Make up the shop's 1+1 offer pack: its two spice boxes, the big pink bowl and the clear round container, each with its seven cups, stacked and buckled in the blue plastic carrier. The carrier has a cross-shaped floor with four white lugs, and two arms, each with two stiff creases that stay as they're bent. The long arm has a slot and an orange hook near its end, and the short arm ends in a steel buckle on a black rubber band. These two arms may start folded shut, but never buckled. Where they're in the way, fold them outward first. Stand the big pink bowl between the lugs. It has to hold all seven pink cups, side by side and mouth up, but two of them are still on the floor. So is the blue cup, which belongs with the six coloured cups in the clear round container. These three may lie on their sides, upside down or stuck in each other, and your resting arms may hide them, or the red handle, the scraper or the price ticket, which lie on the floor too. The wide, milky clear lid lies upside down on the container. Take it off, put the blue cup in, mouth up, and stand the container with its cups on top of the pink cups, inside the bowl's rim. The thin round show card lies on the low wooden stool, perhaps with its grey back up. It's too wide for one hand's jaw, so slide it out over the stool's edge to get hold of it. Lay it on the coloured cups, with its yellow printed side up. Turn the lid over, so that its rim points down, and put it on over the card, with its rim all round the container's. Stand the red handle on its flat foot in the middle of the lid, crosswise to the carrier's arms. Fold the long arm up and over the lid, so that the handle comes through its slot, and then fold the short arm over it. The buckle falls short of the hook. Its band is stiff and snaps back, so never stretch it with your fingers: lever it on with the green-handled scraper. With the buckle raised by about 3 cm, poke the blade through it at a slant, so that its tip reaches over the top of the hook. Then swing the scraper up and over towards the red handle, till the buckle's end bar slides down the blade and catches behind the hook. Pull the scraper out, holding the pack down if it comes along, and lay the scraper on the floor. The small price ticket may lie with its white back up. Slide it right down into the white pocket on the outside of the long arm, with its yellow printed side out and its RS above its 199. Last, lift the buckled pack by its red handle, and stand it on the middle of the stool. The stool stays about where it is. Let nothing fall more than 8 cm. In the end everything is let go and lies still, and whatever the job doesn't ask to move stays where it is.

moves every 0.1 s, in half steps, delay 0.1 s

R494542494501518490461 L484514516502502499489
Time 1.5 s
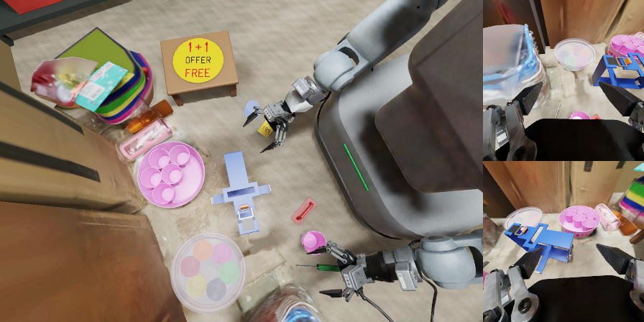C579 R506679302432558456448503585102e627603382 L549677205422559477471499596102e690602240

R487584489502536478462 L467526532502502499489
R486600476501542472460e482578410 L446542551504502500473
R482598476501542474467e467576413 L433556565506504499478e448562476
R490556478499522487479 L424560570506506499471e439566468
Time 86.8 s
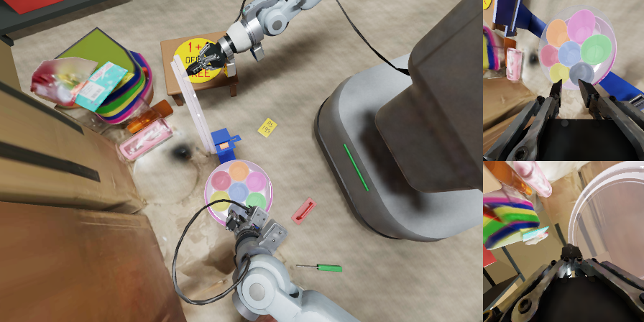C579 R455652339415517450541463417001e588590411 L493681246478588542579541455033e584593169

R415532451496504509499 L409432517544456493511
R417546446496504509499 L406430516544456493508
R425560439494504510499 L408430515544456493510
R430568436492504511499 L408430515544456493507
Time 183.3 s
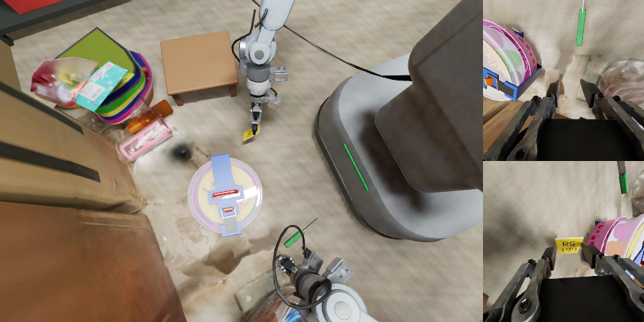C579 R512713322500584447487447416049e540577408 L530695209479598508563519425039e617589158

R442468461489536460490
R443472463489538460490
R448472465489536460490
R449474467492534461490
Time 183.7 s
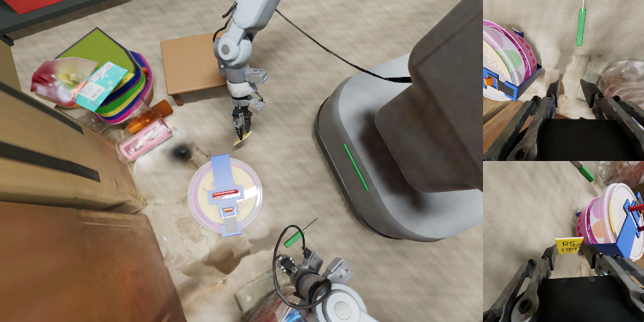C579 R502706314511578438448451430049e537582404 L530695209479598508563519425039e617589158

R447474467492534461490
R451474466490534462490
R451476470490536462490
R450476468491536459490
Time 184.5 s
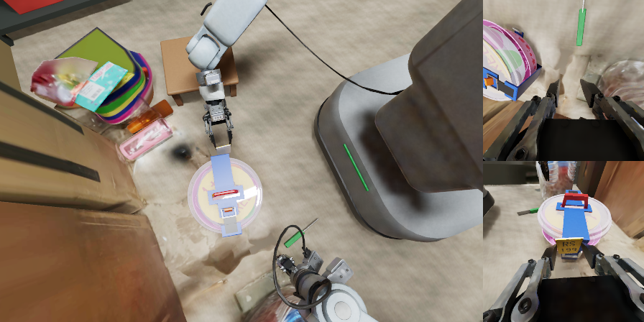C579 R483695299516557419403493476049e530592394 L530695209479598508563519425039e617589158

R488494491498510488490
R500500496
hold
R503500498
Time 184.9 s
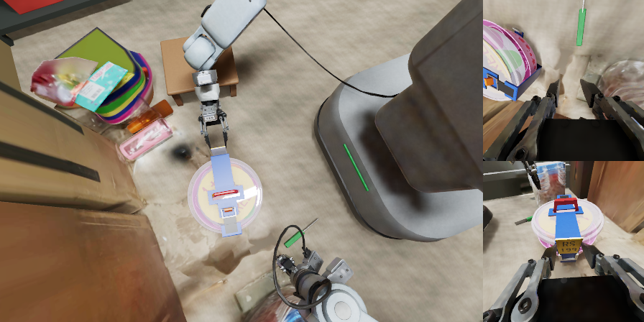C579 R480693298515554417402500482049e531595393 L530695209479598508563519425039e617589158

R503500498
R503500496
hold
hold
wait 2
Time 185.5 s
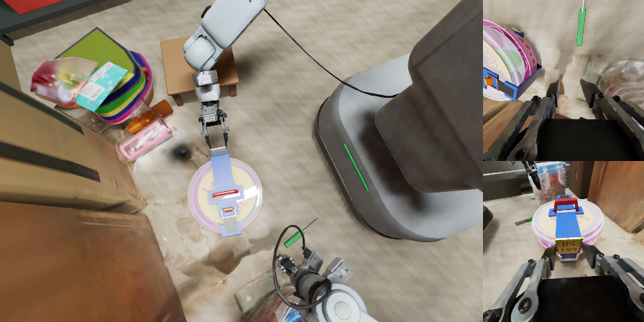C579 R481693298515554417402500482049e531595393 L530695209479598508563519425039e617589158

R501508497
R502514492
R502518492
R502520495501498502490
R501514497
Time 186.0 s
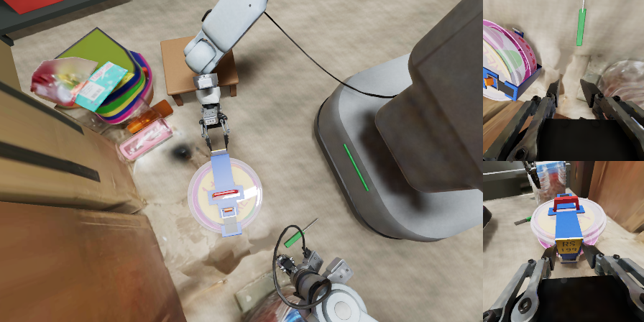C579 R481696296516554417402500481049e530597391 L530695209479598508563519425039e617589158

R498504497
R498506497
R498512497
R499516498
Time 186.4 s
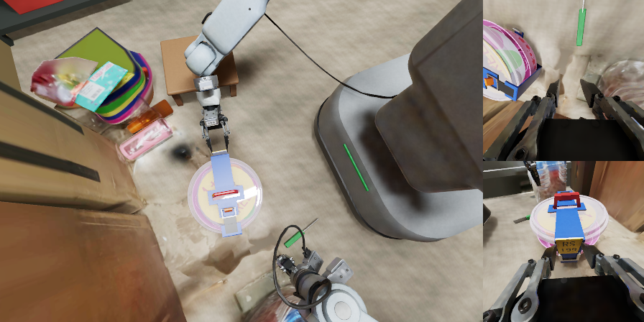C579 R481698296516554418402500481049e530598390 L530695209479598508563519425039e617589158

R499518498
R502530499
R504540503504502500490
R505546509508502498490
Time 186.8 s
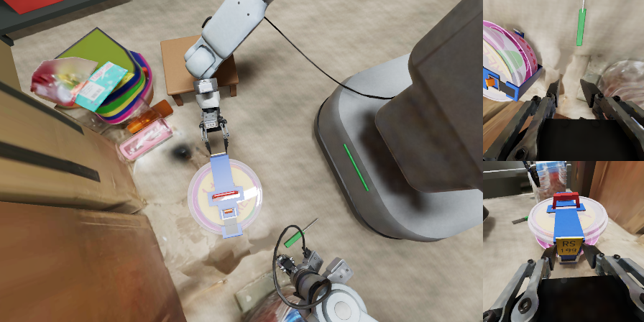C579 R480699294516552416402498481050e530600388 L530695209479598508563519425039e617589158

R510540513508500498490
R513542516508498498490
R515544515510498497490
R516548516510500497490e510520490
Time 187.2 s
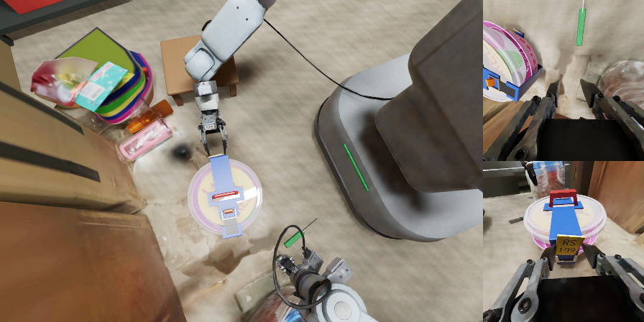C579 R479701293515552416402498481052e529602386 L530695209479598508563519425039e617589158

R519550517510500497490e512520489
R521552518510500497490
R523552517511498496490
R500500500500500500490
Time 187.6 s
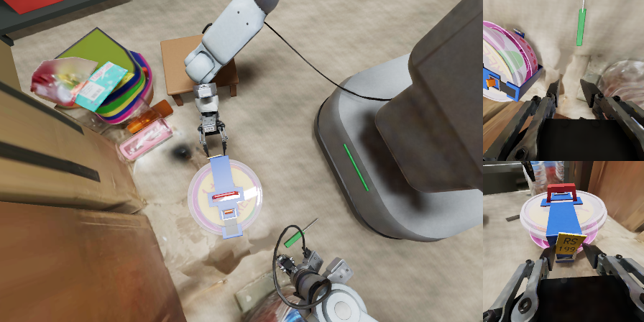C579 R478703293514553417402497482053e530604384 L530695209479598508563519425039e617589158

R500500500
R502504503
hold
R500496500
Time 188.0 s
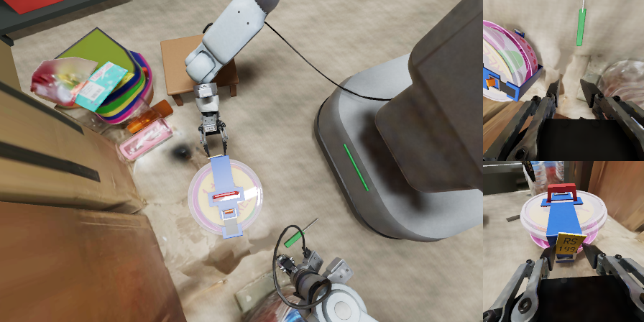C579 R479703293514553417402498482053e530604385 L530695209479598508563519425039e617589158

R498496501
R498496501
hold
hold
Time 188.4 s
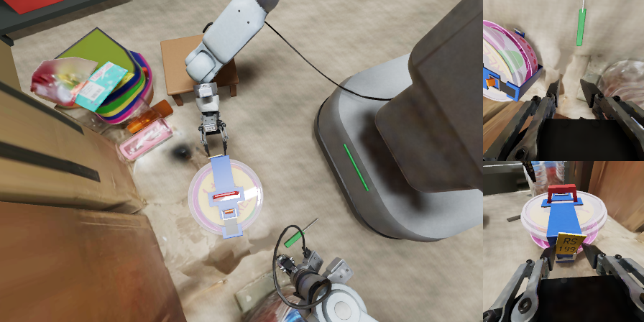C579 R479703293514553417402497482052e530603385 L530695209479598508563519425039e617589158

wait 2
R498496501
R498492501
R498494501497502504490
R498498501498502508490
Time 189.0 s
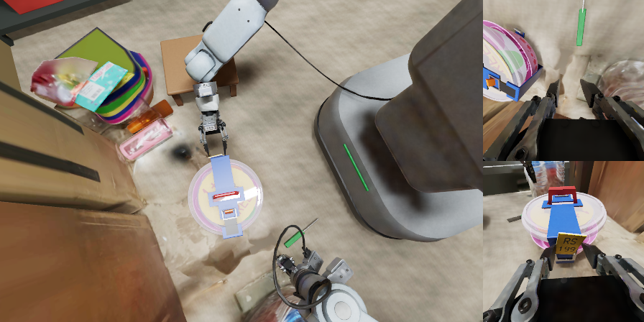C579 R478701293513553416402497482052e531603386 L530695209479598508563519425039e617589158

R504502503499502510490
R504500503499502510490
R504502503497500511490
R505504502498500513490
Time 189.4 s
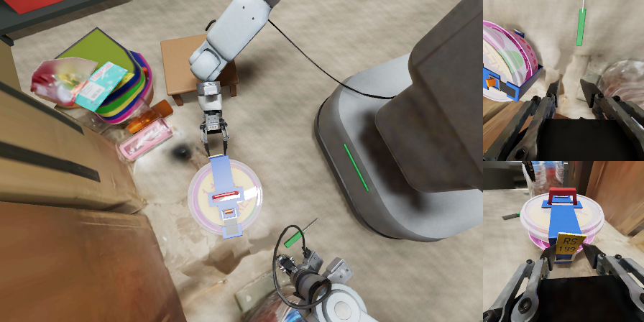C579 R479701293509552415402489483052e533602388 L530695209479598508563519425039e617589158

R505506502498502513490
R506506503498502513490e524510510
R506506503498500513490e524512507
R505506502497502511490
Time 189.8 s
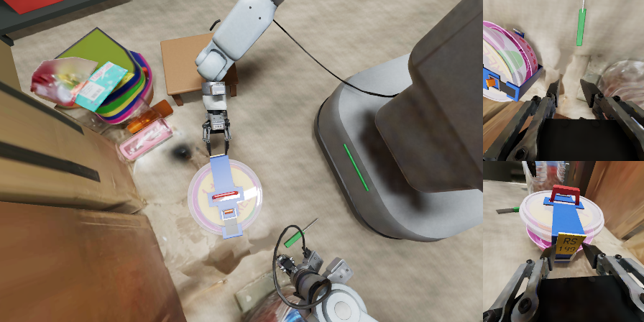C579 R479702293504551414404479483052e535602390 L530695209479598508563519425039e617589158

R504506500
R503504501
hold
hold
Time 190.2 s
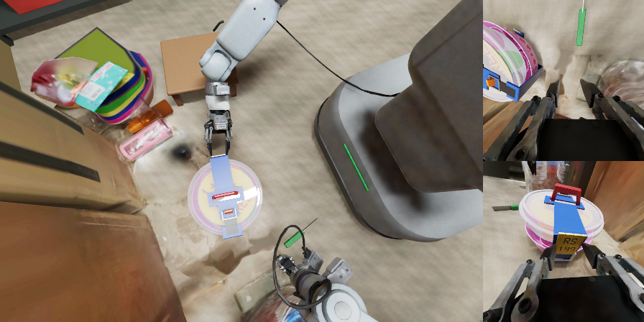C579 R480702293501551414404475484052e537603391 L530695209479598508563519425039e617589158

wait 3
R501506502
R501510502
R500514500
R500516500
R500516500
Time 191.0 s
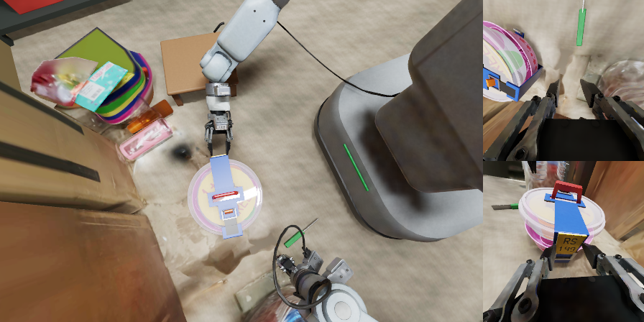C579 R480704293501550414404475484052e537604390 L530695209479598508563519425039e617589158

R500514500
R500514500
R500514500e509518488
R500510500e509514492
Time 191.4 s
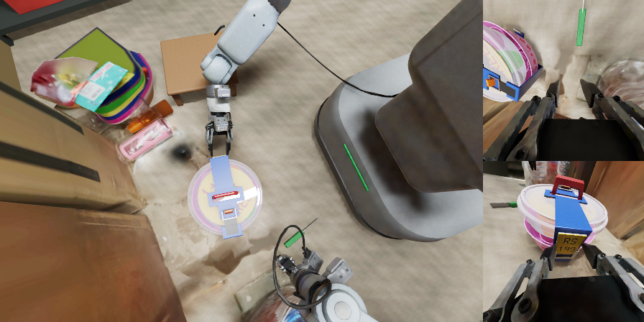C579 R480707293501551414404475484052e538606388 L530695209479598508563519425039e617589158

hold
hold
hold
R500504500
R500508500
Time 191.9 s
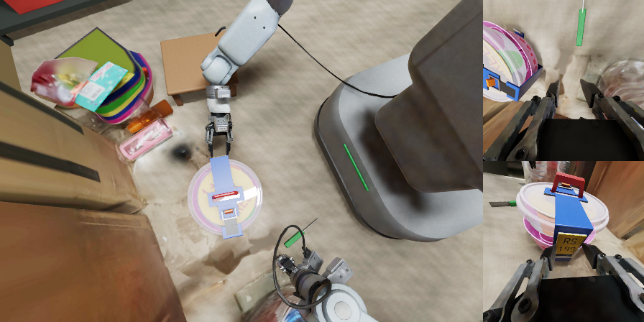C579 R480707293501551414404475484052e539608387 L530695209479598508563519425039e617589158

R500506500500500500514
R500502500500500500512
R500500500500498500509
hold
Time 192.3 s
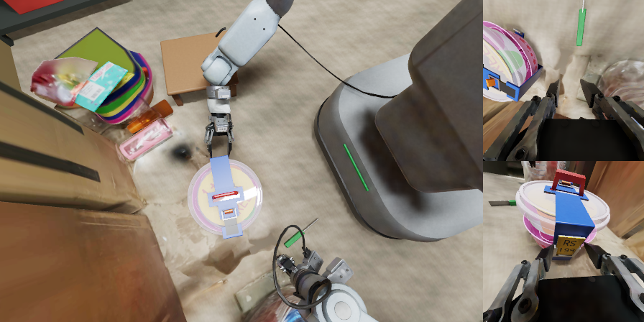C579 R480709294501551414404475484062e539608387 L530695209479598508563519425039e617589158

hold
R501498497
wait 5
R501490518
R500478537
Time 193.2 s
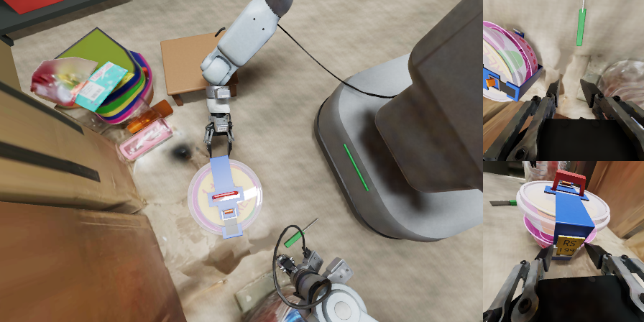C579 R480708294502550414404475484063e539607388 L530695209479598508563519425039e617589158

R500456553503514496500
R501436552503528494500
R514426524501538490494
R520422498500546488494e553422574
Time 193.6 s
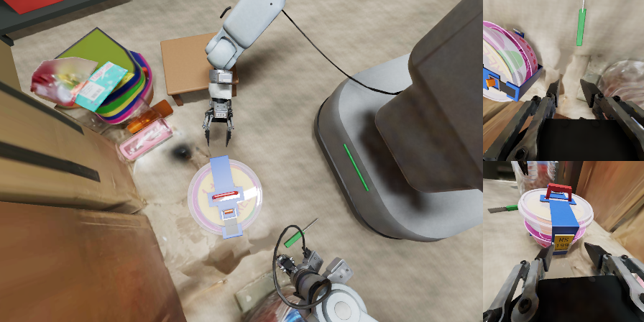C579 R478698303489552415402479499062e543597399 L530695209479598508563519425039e617589158

R533426468499548487492e546432557
R535428453499548487495
R540436436499548487493
R539440430499548487495
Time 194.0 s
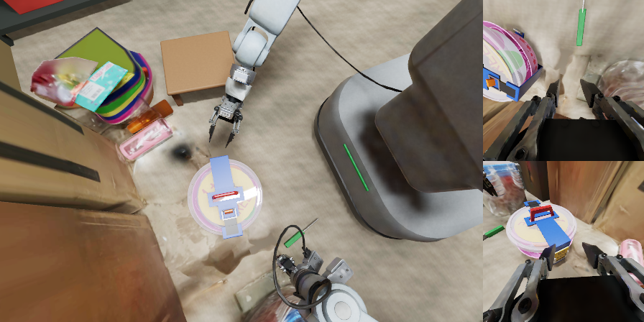C579 R480685299463555426408487537054e551586409 L530695209479598508563519425039e617589158

R538450424499546487493
R533456420498546488495
R530464419496546489494
R527472421499546489500
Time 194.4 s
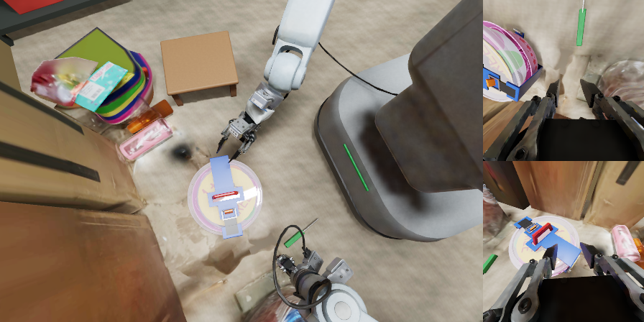C579 R486677286443561444426494568046e557595405 L530695209479598508563519425039e617589158

R524484420499546489495e567644389
R522490417498548488500e567640362
R517516424499550487500
R514536426499552487500
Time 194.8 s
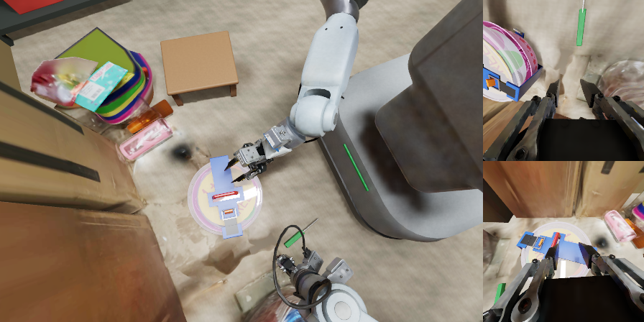C579 R490675271432566467455499589041e570622382 L530695209479598508563519425039e617589158

R514546447500542488500
R510540460502530492500e507534402
R500524488504516495500e489512456
R499508494
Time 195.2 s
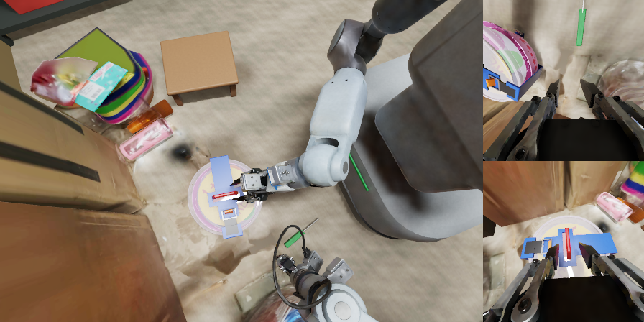C579 R492682261431571486481501598041e577635357 L530695209479598508563519425039e617589158

R497502506
R498502505
R498502505
R498502505
R497502504
R497502504
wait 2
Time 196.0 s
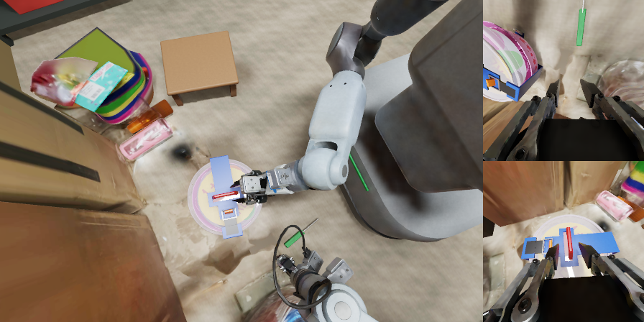C579 R492682261431571487481501598041e576636355 L530695209479598508563519425039e617589158

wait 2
R489512501
R482524501
R480526502
R485520502e473496506
R488514500e470496508
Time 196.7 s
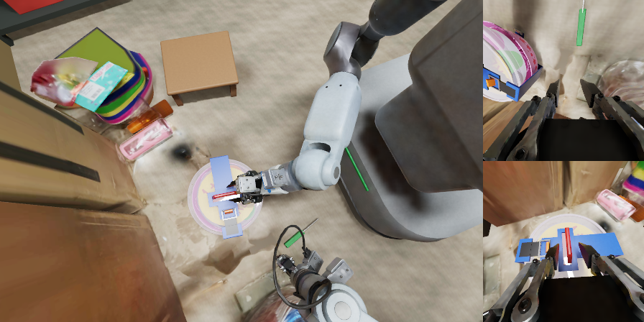C579 R489686261431571487482500598041e574635355 L530695209479598508563519425039e617589158

R489510497
R493510495
R493512495
R491512496
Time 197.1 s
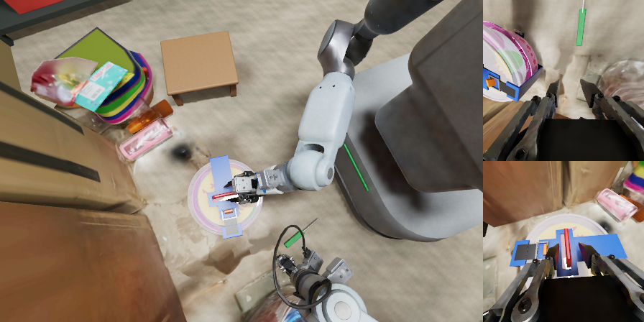C579 R487689261431571487482500598041e570635356 L530695209479598508563519425039e617589158

R491508496
R496504497498500501460e485498502
R500500496498500501460e486498503
R503500496500500500471
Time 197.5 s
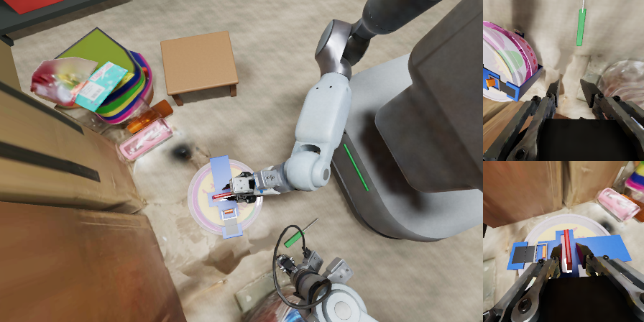C579 R485690261431571487482501598019e568635356 L530695209479598508563519425039e617589158

R502500499500500500490
R502500499500500500490
R502500499500500500490
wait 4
R501494497
R501490497
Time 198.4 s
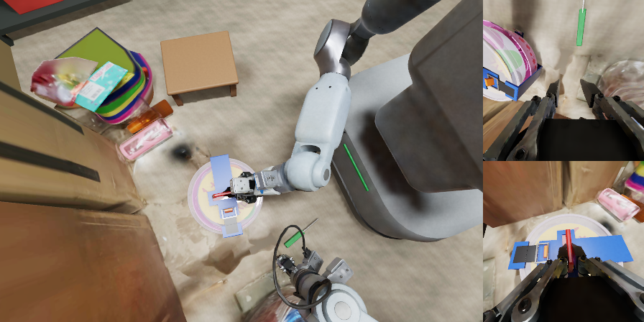C579 R485690261431571487482500598010e568635356 L530695209479598508563519425039e617589158

R499474498
R499458498
R494436497
R489420497
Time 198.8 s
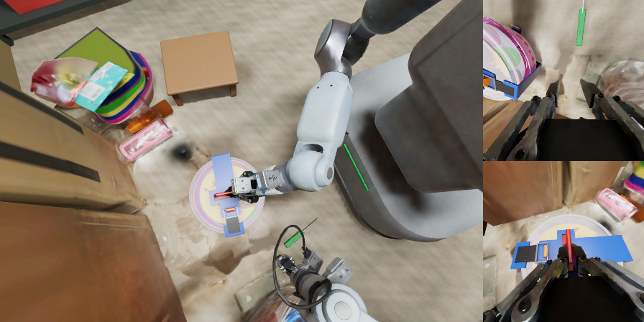C579 R487687262432572488481499598010e568635356 L530695209479598508563519425039e617589158

R484420516496504505490
R478426535495504503490
R474440567497506504490e493482552
R470444586498508505490e495478565
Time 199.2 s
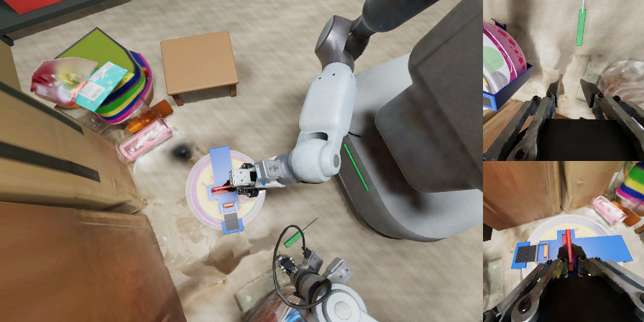C579 R486675267432572488483500598010e568634359 L530695209479598508563519425039e617589158

R468446591497508504490
R470446586497508504490
R470444586498508505490
R471444587497508504490
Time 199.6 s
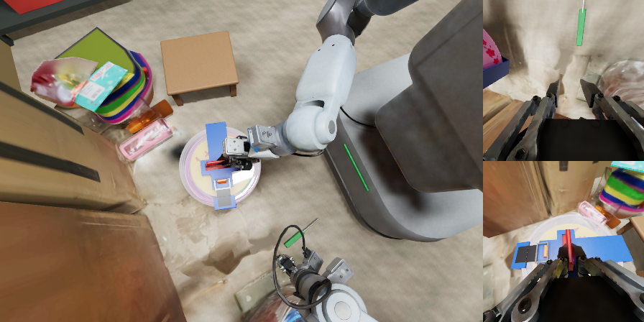C579 R481668285431572492488500599010e569628373 L530695209479598508563519425039e617589158

R470446590497508504490
R470444590498508505490
R470444590498508505490e491444574
R471446587498508505490e488434578
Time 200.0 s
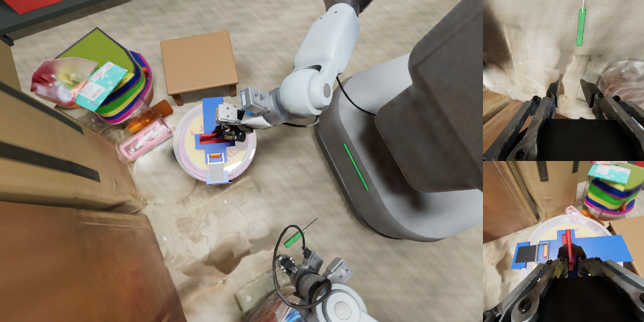C579 R478661303432573495493500600010e570620386 L530695209479598508563519425039e617589158

R467448589499506507490
R469452588498506505490
R469458593500508504490
R468462594500508504490
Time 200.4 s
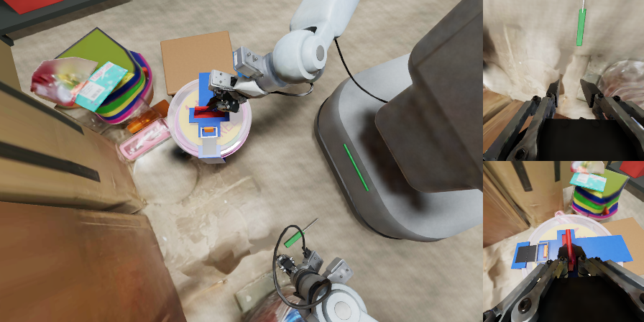C579 R474655321431573498498501600010e570606401 L530695209479598508563519425039e617589158

R469470595501508506490e513412559
R467476596501508506490e519414551
R468482598502506503490
R467484601502508503490
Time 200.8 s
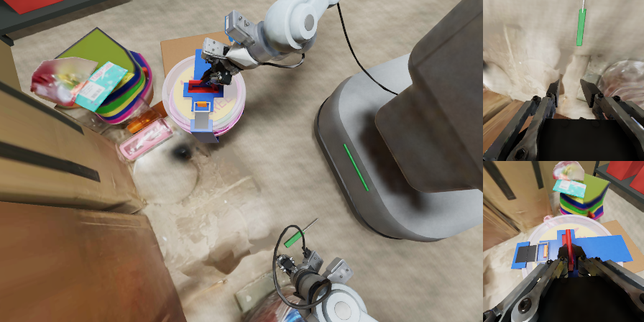C579 R469652340431572501503501600010e574591411 L530695209479598508563519425039e617589158

R465482602503508505490
R467484601500508504490
R467484601500508504490
R466484604502508503490
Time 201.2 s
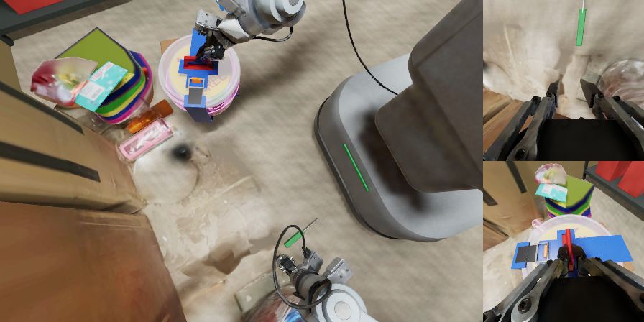C579 R465652359431572504507501600010e583583414 L530695209479598508563519425039e617589158

R465482602503508505490e523470508
R465482602501510506490e517468509
R466482599500508504490
R464480600502508503490
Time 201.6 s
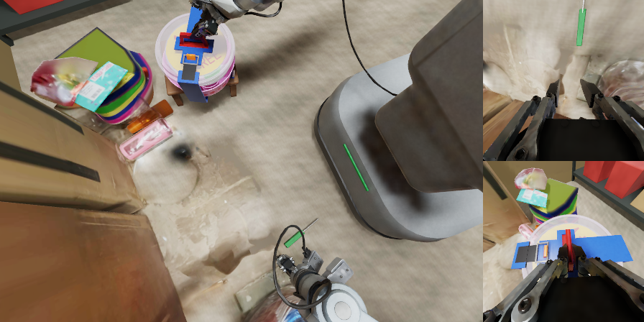C579 R460652378431572508512501599010e589578416 L530695209479598508563519425039e617589158

R470480581502508503490
R475482558501506506490e496472509
R481484524e493474508
R486482508
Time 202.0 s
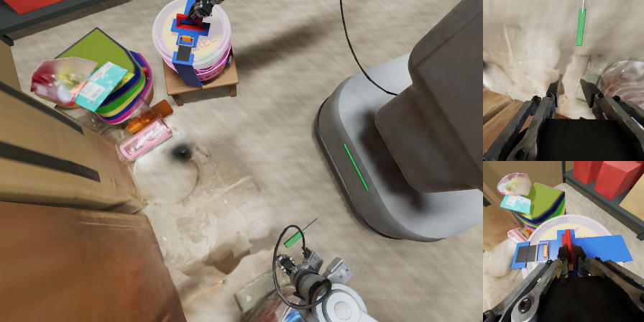C579 R457652393432572511517500599010e590575416 L530695209479598508563519425039e617589158

R486480499
R484480495
R485480494
R485480494
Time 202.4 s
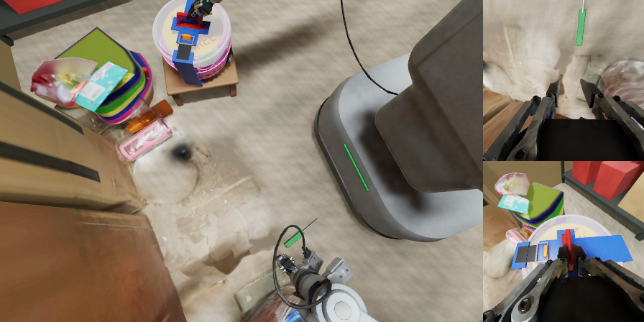C579 R457652394432572512517500599010e590574417 L530695209479598508563519425039e617589158

R488484495
R492490498
R495494498
R497496499
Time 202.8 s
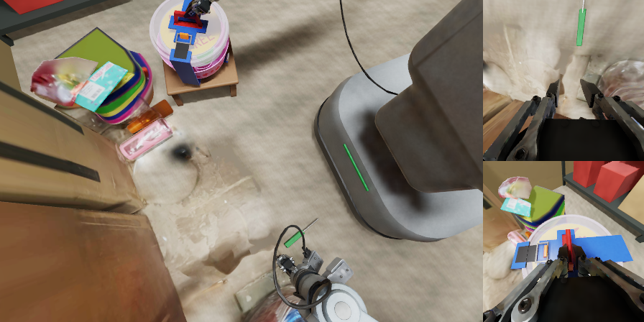C579 R456650393431571511517500599010e590574417 L530695209479598508563519425039e617589158

hold
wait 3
R501512502
R501522502
R503528501
